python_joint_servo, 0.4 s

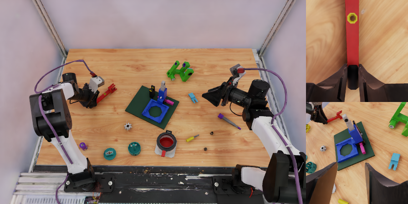R joints -4 68 38 13 -55 9, 322 -185 214, 60 78 -17, 68 -61 -40, 47. L joints 15 110 65 -26 30 55, 390 344 19, 41 -41 -81, -71 -70 0, 18. Camera -172 22 954, 52 2 -86, 1 -100 -2
right.servo_j([-0.070, 1.191, 0.656, 0.230, -0.957, 0.163])
right.gripper.move(0.047)
left.servo_j([0.258, 1.913, 1.139, -0.450, 0.526, 0.956])
left.gripper.move(0.018)

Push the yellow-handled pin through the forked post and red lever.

right.gripper.move(0.048)
left.servo_j([0.256, 1.877, 1.189, -0.542, 0.524, 0.958])
left.gripper.move(0.003)
